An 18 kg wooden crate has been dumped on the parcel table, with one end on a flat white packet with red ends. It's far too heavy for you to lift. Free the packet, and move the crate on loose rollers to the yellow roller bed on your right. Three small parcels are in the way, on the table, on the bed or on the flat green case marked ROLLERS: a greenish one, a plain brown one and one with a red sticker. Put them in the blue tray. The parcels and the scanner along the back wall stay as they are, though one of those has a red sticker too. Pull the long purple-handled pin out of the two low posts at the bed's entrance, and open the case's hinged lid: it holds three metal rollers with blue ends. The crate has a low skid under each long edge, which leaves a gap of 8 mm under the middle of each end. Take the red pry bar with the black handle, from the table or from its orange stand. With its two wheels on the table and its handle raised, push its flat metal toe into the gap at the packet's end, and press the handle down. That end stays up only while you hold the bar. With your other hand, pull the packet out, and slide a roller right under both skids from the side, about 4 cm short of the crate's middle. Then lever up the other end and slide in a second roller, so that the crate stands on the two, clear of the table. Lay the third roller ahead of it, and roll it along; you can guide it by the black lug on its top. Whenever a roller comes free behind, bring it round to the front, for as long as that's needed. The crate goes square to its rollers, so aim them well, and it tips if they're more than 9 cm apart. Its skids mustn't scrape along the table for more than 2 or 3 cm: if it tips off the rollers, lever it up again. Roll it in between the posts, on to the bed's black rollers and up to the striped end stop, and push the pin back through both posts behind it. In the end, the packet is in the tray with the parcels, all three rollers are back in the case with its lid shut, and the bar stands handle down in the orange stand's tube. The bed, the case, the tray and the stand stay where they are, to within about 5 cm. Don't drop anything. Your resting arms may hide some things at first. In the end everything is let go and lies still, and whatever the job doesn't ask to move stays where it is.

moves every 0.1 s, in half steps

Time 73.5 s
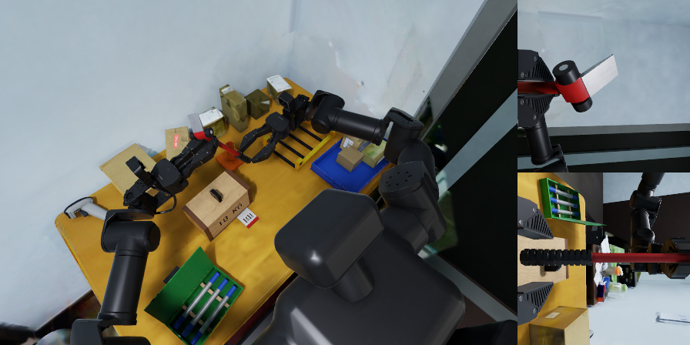C555 R488688395429527435433500574054e602658383 L469643378572476565567499426014e428670254

R494512488
R491512485
R491512485
R496512489498498499460
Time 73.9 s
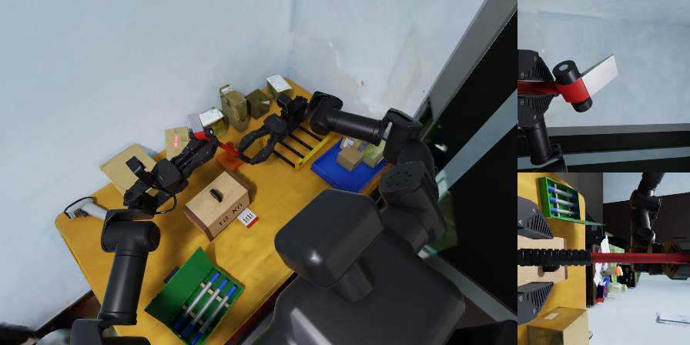C555 R486689394429527435433500574049e602658383 L469643378572476565567499426014e428670254

R499510492498500499460
R499510494498500499460
R501508496498500499473
R501508496498500499479
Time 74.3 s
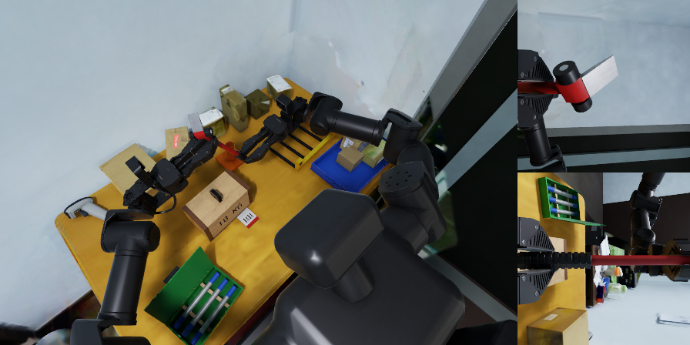C555 R486689393429527435432500574022e602658383 L469643378572476565567499426014e428670254

R501508496498500499479
R500508497498500499479
R500508497
R500508497
R500508497
R500508497
R500508497
R501506498
R501506498
R501504498
R501504498
R501504498
R501504498
R501504498
R500504500
hold
L500500500500500500532
L500500500500500500532
L499500502500498500527
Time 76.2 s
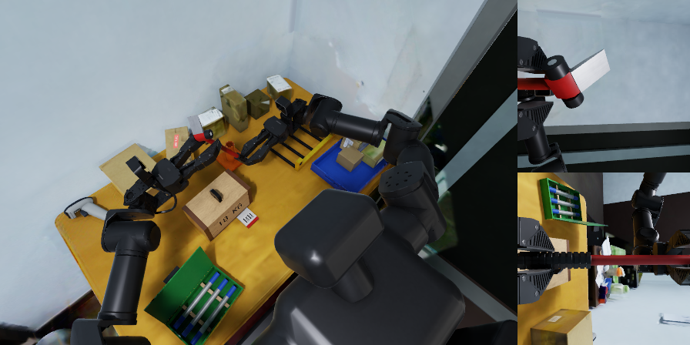C555 R486691393429528435433502574022e602659383 L470643378572476565567499425039e428670254

R498492499 L495504503499498502511
R500492500 L496504502
R500492500 L495506503
R500494500 L495508503
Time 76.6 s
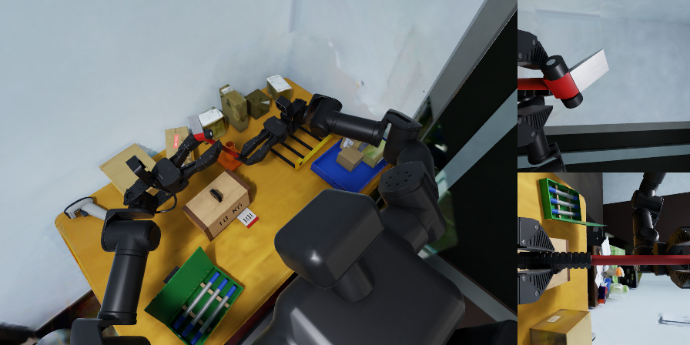C555 R486691393429527435433502574022e602659383 L470642378572476565567500425045e428670254

R500494500 L495508503
R499494502 L495508503
R499494502 L495508503
R500494500 L483512492
R500494500 L474514481
R500494500 L459516467
R500494500 L451514458497496500500
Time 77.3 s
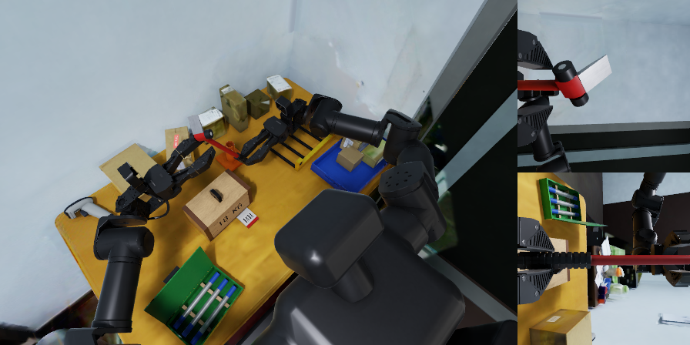C555 R486691393429527435433502574022e602658383 L464645373572477565567500426045e427669248

R511494512508498496490 L445510456492488504500
R524494522516496493490 L448504453489486507500
R536492534526496487490 L449502451488484508500e489480424
R545494539532494482490 L451502453488484508500e495480424
